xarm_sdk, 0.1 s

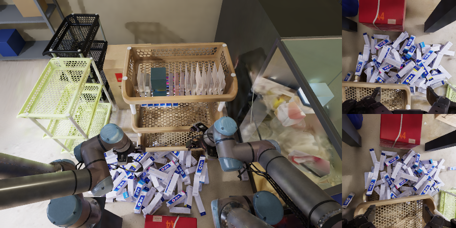R 283 -152 117, 12 25 -96, 0 97 25, 88. L 277 177 84, 14 -10 -99, -2 99 -10, 88. Camera -114 -22 1028, 56 0 -83, -1 -100 -1
right.set_servo_cartesian([283.1, -152.3, 116.8, 165.5, 6.6, 178.5])
right.set_gripper_position(850)
left.set_servo_cartesian([276.9, 177.1, 83.6, -174.0, 7.6, -177.9])
left.set_gripper_position(850)

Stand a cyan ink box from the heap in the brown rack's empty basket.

right.set_servo_cartesian([284.3, -152.3, 118.1, 165.4, 6.7, 178.5])
left.set_servo_cartesian([278.5, 168.1, 75.4, -174.4, 7.2, -178.4])
